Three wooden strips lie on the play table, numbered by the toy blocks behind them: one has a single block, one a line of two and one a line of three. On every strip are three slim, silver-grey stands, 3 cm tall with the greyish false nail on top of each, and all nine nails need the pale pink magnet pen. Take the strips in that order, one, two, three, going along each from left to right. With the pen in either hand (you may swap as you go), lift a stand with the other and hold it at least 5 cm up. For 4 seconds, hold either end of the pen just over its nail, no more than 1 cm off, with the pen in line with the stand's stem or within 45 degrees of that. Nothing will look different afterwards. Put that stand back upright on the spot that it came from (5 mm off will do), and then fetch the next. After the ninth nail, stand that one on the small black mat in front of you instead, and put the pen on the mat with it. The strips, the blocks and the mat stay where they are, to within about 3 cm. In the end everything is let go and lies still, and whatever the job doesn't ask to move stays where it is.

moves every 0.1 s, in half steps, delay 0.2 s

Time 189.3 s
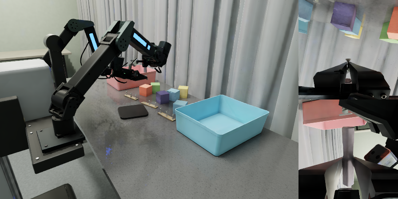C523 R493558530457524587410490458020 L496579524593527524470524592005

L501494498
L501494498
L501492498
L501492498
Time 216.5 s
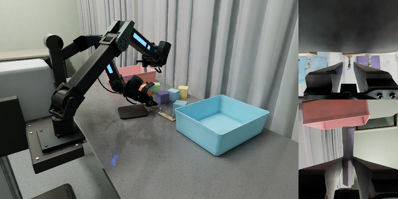C523 R493558530457524587410490458020 L510611500577553535458501591023

L496510499
L496510499
L496510499
L496512499
L496512499
L496508501
L496506501
L496506501
L496506501
L498506499
L498506499
L496506501
L496506501
L498506501
L498506501
L498506501
L498506499502500501477
L498506501502500501477
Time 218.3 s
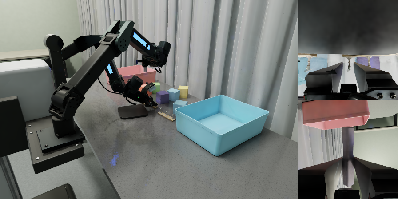C523 R493558530457524587410490458020 L509611500577554535458500591023

L498502501501500502491
hold
hold
hold
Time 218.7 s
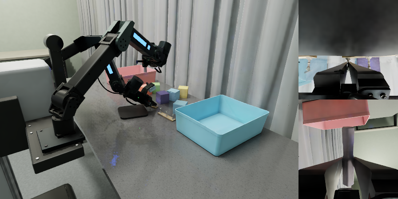C523 R493558530457524587410490458020 L509612500577554535459500591005

L498486501
L498468501
L492448508498502494496
L486438516497502488496
L474448534494504479496
L463458545492506471496
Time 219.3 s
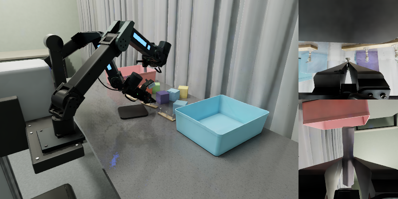C523 R493558530457524587410490458020 L507605501577554534460501591005

L473472536494506477496
L474468536495506474496
L469462537494508469496
L471466537492508471496
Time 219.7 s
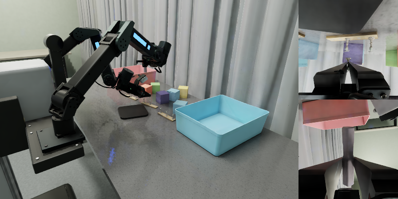C523 R493558530457524587410490458020 L500600509585544529463511592005

L476454542493506473496
L477444537493508473496
L493428535494506479496
L508418531498502486496
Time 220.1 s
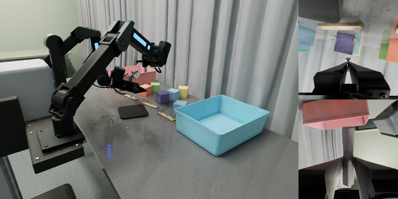C523 R493558530457524587410490458020 L493594518592532524468521592005

L515426519500502494496
L514442513
L509460512
L507468511
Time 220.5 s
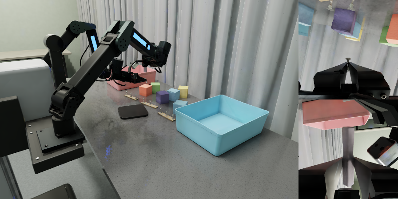C523 R493558530457524587410490458020 L496581523593527523470524592005

L503484505
L502492501
L500494500
L502494499
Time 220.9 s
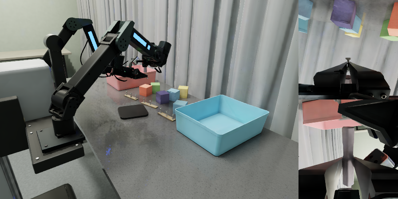C523 R493558530457524587410490458020 L496577524593528523470524592005

L502492499
L502492499
L502494499
L502492499
L502492499
L502492499
L502492499
L502492499
L502492499
L502494499
L500494500
L500496500
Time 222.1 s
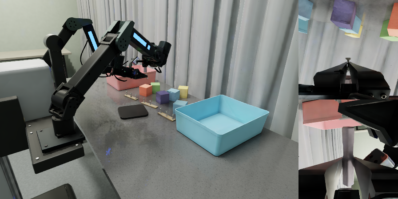C523 R493558530457524587410490458020 L496577524593528523470524592005

L500496500
hold
hold
hold
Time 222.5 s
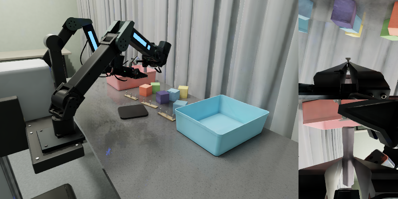C523 R493558530457524587410490458020 L497577524593527523470524592005

hold
hold
hold
hold
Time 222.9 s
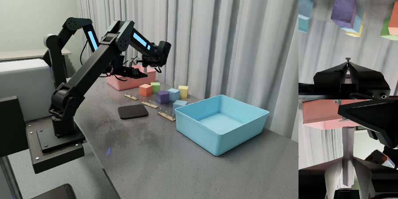C523 R493558530457524587410490458020 L497577524594527523470524592005

hold
hold
hold
hold
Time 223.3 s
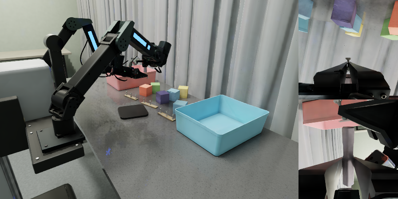C523 R493558530457524587410490458020 L497577524594527523470524592005

hold
hold
hold
hold
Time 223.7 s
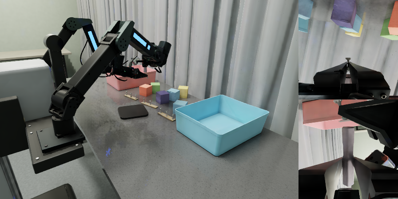C523 R493558530457524587410490458020 L497577524594527523470524592005

hold
hold
hold
hold
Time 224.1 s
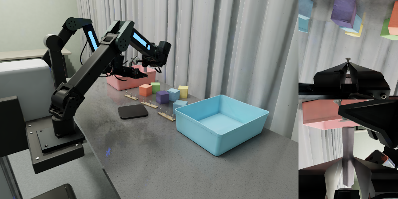C523 R493558530457524587410490458020 L497577524594527523470524592005

hold
hold
hold
hold
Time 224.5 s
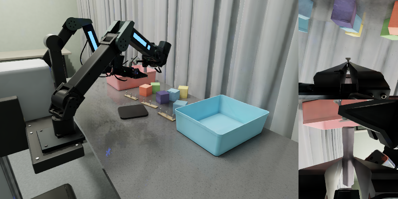C523 R493558530457524587410490458020 L497577524594527523470524592005

hold
hold
hold
hold
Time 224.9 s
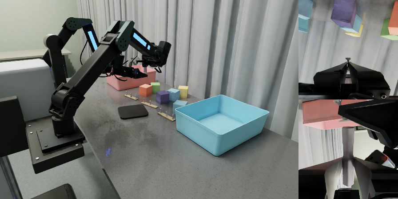C523 R493558530457524587410490458020 L497577524594527523470524592005

hold
hold
hold
hold
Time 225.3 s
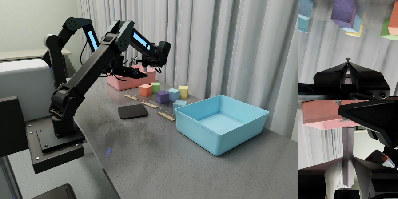C523 R493558530457524587410490458020 L497577524594527523470524592005

hold
hold
hold
hold
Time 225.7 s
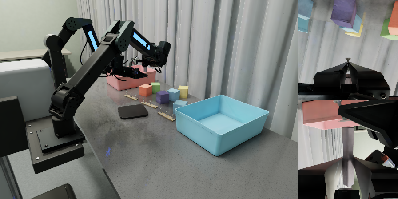C523 R493558530457524587410490458020 L497577524594527523470524592005

hold
hold
hold
hold
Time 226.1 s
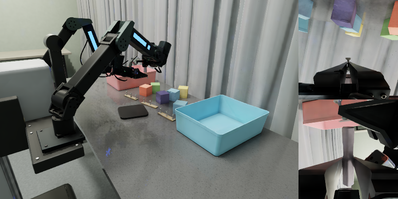C523 R493558530457524587410490458020 L497577524594527523470524592005

hold
hold
hold
hold
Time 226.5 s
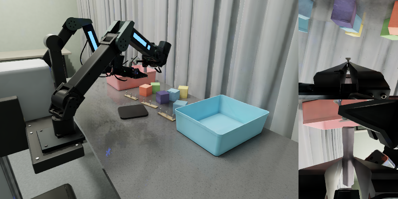C523 R493558530457524587410490458020 L497577524594527523470524592005

hold
L492512494
L482526488
L474542472502502506496
L472552456503504512496
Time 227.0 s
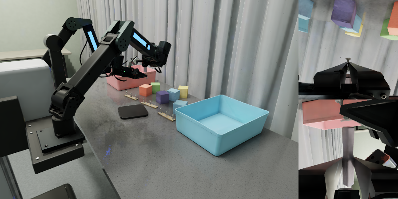C523 R493558530457524587410490458020 L495578524594526523471524593005

L480538464505502509496
L484536463508502514496
L484540455510502520496
L482548441511504526496
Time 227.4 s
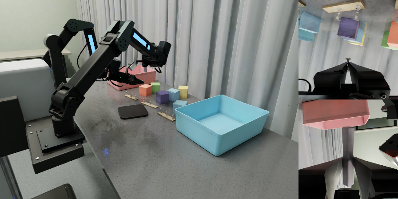C523 R493558530457524587410490458020 L491585516593532520472521594005

L481548439511506526496
L480548443513504525496
L480546449513504524496
L483550461510502520496
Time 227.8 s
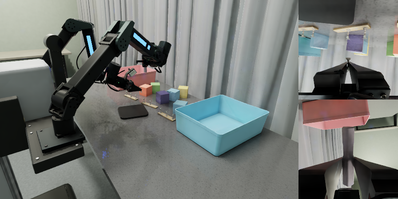C523 R493558530457524587410490458020 L487594504587545519475509596005

L487552475507500517496
L490548486506498513496
L494530493504498507496
L497526497
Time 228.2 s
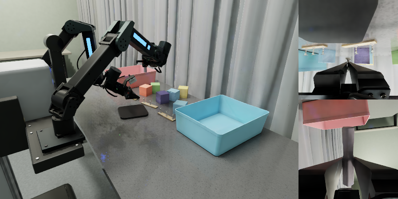C523 R493558530457524587410490458020 L485602497583553519477502597005

L498526501
L499524502
L499520504
L501516504
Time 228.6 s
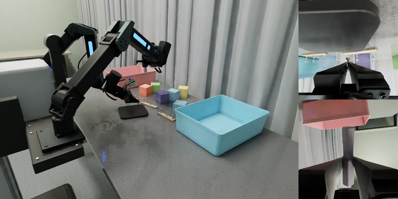C523 R493558530457524587410490458020 L485607496582554519477501597005

L501512502
L501512502
L499514502
L496516501
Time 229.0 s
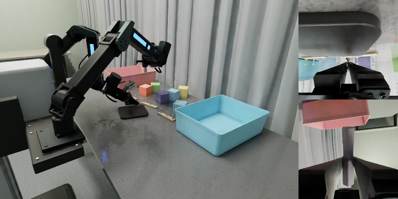C523 R493558530457524587410490458020 L485608496582553519477501597005

L499510502
L501504502
hold
L499504502
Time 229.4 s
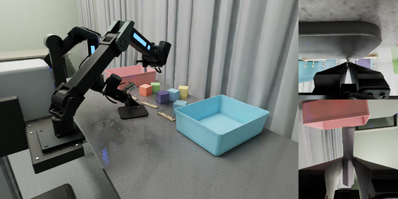C523 R493558530457524587410490458020 L485610496582554519477501597005

L499504502
L499504502
L499504502
L499504502
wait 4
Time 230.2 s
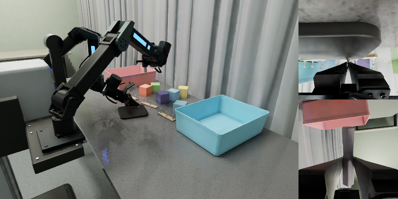C523 R493558530457524587410490458020 L485610497582554520476500597005

L500500500500500500520
L500500500500500500520
L500500500500500500513
hold
hold
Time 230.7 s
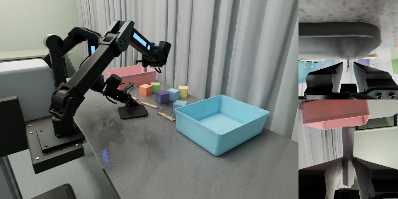C523 R493558530457524587410490458020 L485610497582554520476500597023

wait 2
R496506493495500497490 L487492497
R494512485488500495490 L476484494
R486526473478500489490 L465470493
R479536462471500483490 L461460492
R476542457466500482490 L466446503
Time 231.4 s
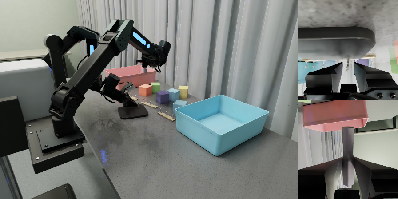C523 R492559528457528586410490458020 L481609496581554520476500597023

R478544456466500480490 L471434514
R484536465473500485490 L479446516
R485532467476498488490 L477456523
R484532465475498486490 L469456531
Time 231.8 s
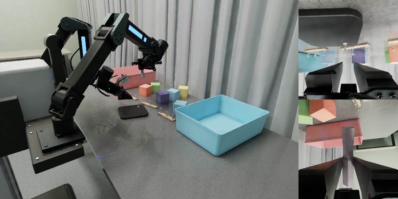C523 R488566520462551577409492460020 L475596498583552521475500597023

R482532463474498486490 L471450537
R482530465474500486490 L469452539
R482532463474500486490 L467456540499504504500
R484532463474500486490 L467458540
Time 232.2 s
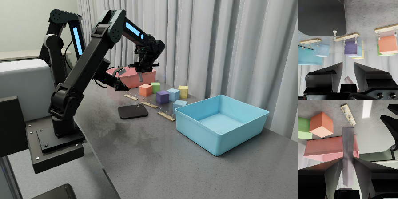C523 R485571514466566567409494460020 L470587505582552521475500597023

R484532463474498486490 L467460540
R483530461471498485490 L465458540
R483530461474500486490 L467458540
R481530460474500486490 L467458538
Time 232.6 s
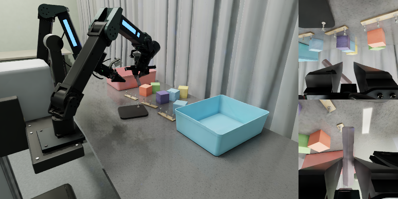C523 R482577508472579555408495460020 L464577515582553522474500597023

R483530459471500485490 L465460539499506502500
R484528463474500486490 L470462535
R480532456469500484490 L474460534
R478538448464500481490 L474456534
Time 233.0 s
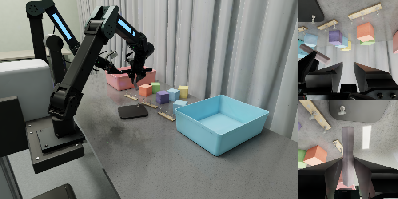C523 R478582501480589541408497460020 L457569524582553522474500597023

R477542444459500480490 L478466527
R476542442459500480490 L485478514
R481548445462502481490 L494490502
R482556447463502485490 L499492498
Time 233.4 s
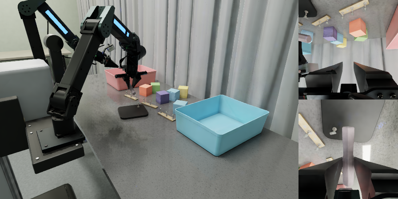C523 R474588493492598520409501459020 L453563530581554521475500597023

R487568460472502489490 L501494496
R492568471483502492490 L501492498
R497552482491504496490 L503492497
R500542494 L503492497
